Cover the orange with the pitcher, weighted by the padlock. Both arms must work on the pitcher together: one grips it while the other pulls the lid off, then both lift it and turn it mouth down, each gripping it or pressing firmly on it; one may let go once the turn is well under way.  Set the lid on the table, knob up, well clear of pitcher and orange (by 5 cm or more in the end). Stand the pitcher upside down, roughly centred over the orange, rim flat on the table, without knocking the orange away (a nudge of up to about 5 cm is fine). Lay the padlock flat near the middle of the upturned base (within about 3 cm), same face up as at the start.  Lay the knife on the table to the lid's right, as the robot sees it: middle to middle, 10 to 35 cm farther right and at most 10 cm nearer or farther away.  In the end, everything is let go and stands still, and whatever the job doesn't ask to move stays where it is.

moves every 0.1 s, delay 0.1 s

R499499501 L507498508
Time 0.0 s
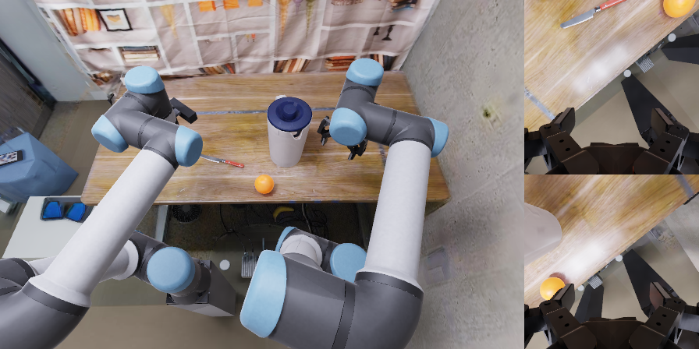C560 R554680372499600498578499438085 L430680368499600496576498435085

R498497502 L513497516
R496494505500500500469 L528495534500500500473
R495492507500500500469 L538494546500500500473
R493492509500500500470 L549493557498497500475
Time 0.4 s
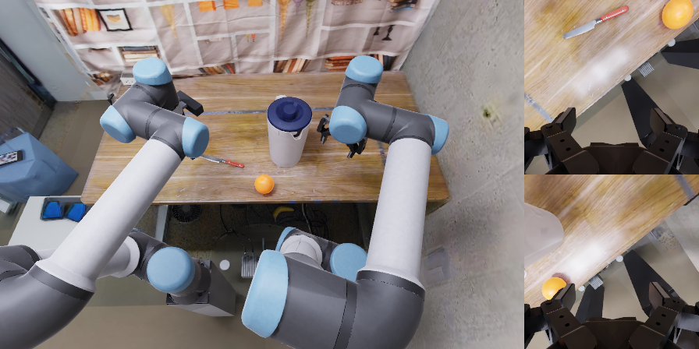C560 R553678373500600498578499438076 L437679376499600497576499435075

R492493510500500500486 L552494558497495500490
R491495511 L555496559493486500500
R491496511 L555497558490480499500
R491497511 L556499557486473500500
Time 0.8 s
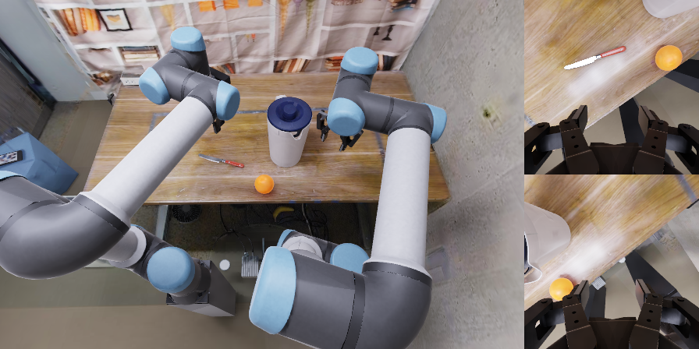C560 R550676377500600498578499438054 L455676398500600492583495444058

R490498512501499500500 L556500555485471501500
R490499512 L557503554484469503500
R490499512 L557505554484469504500
R491499512 L558508553483470505500
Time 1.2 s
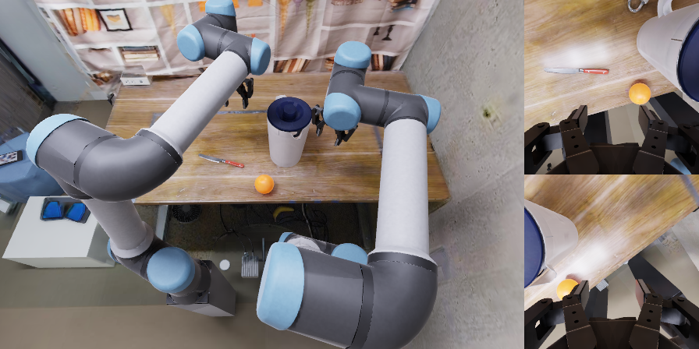C560 R547675381500600499579500439054 L476675418506597476597489479058

R490499513 L559509553482470506500
R490499513 L560513550484475506500
R490498513 L560517550486478506500
R492498511 L552520541491487505500
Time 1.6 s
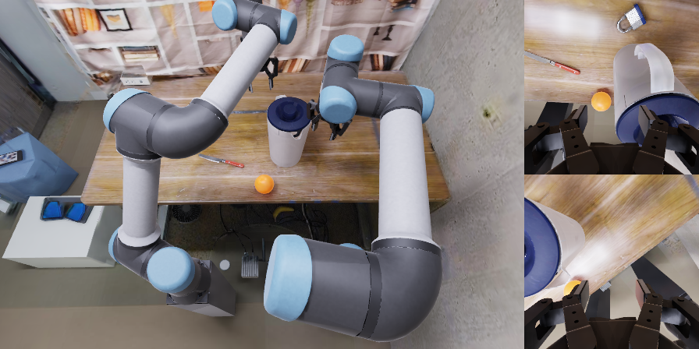C560 R543674386500600499579500439054 L497677438511591460599495516058

R493499509 L545521535494492503500
R496500505 L525515518497498501500
R498501502 L511508507
L500504499
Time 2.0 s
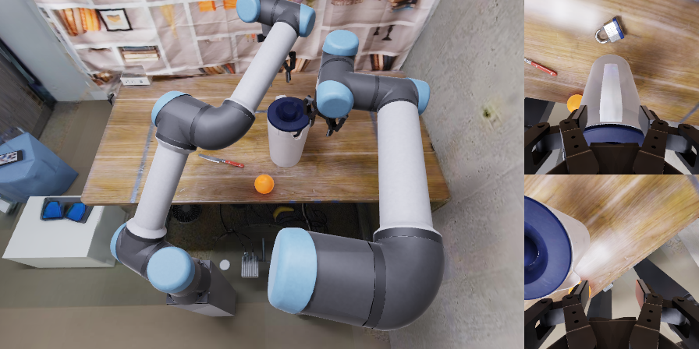C560 R541673389500600499579500439054 L511682449513588455597499526058

L500503499
L500503499
L500503499
hold
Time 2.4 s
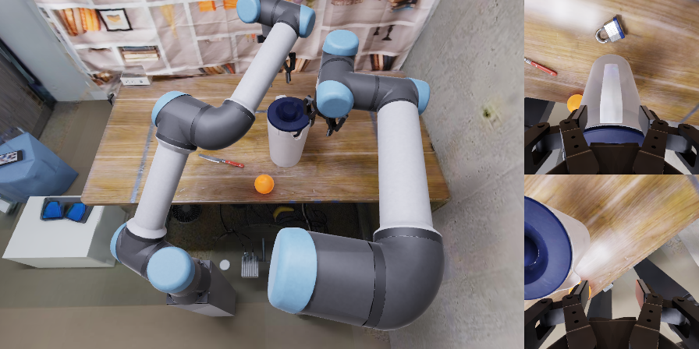C560 R541673389500600500579500439054 L511682449513588455597499526058

hold
L500503499
L500503499
L500503499
L500502499
hold
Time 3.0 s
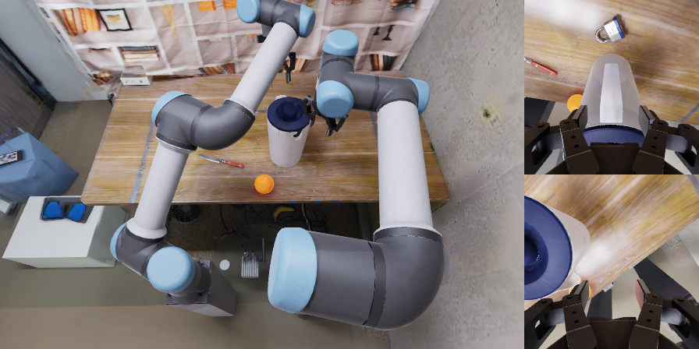C560 R541673389500600499579500439054 L511682449513588455597499526058

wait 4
L500505497498499500500
L501509494495499499500
L502517489493498498500
L502521487493498498500
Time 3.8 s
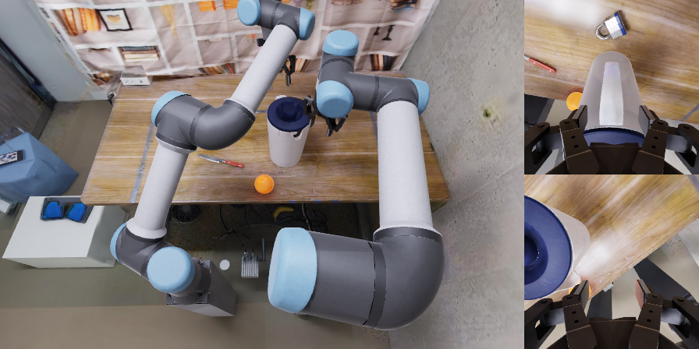C560 R541673389500600499579500439054 L512685448514586451596500527058

L501520488495499499500
L501512491
L500504495
L500500498
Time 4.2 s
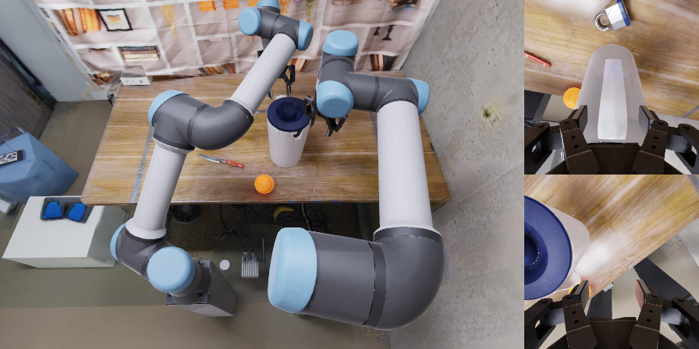C560 R541673389500600499579500439054 L512693444515583446596501528058

L500496500
L500496500
L500496500
L500495500
L500495500501500499460
L500495500501500499460
